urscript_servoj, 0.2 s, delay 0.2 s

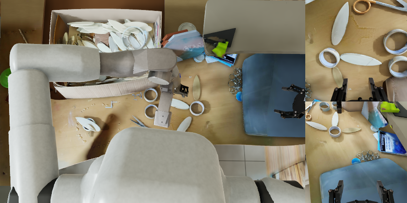R joints 51 112 -84 -101 44 -26 51, 284 -408 152, 36 61 -71, 93 -33 18, 69. L joints -87 12 107 -93 14 -18 -60, 328 -75 69, 1 -19 -98, 21 96 -18, 43. Camera 52 6 1021, 25 0 -97, 1 -100 0
servoj([0.8975, 1.9504, -1.4725, -1.7645, 0.7737, -0.4493, 0.8877]) # right
rq_move(4) # right
servoj([-1.5121, 0.2091, 1.8684, -1.6280, 0.2484, -0.3196, -1.0405]) # left
rq_move(99) # left

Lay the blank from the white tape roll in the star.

rq_move(0) # right
servoj([-1.5320, 0.2896, 1.8942, -1.7168, 0.3168, -0.3941, -0.9999]) # left
rq_move(95) # left
